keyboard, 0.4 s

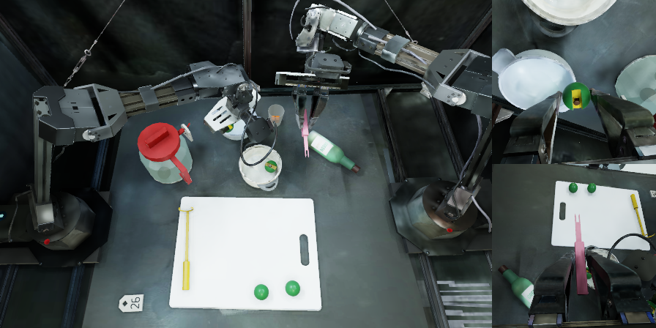R 126 577 381, -7 63 -77, -99 -14 -3, 13. L -59 712 467, -16 98 9, -72 -6 -69, 35. Camera 811, -1 90 44, 100 1 0

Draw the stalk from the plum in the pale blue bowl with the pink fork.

R> a17 f23 w35 e1 j1 x13 L> r6 s27 k1 e8 j1 x4
